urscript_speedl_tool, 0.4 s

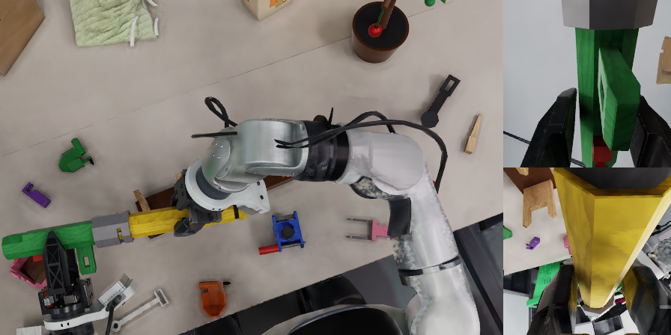R -99 725 154, -49 83 -25, 18 -19 -97, 30. L -249 721 127, -17 -36 92, -9 93 35, 30. Camera 940, 0 96 30, 100 0 0

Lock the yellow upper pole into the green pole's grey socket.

speedl(in_tool([0.000, -0.001, 0.001, -0.26, 0.01, 0.16]), a=5) # right
rq_move(255) # right
speedl(in_tool([0.002, 0.001, 0.001, 0.31, 0.00, 0.00]), a=5) # left
rq_move(255) # left
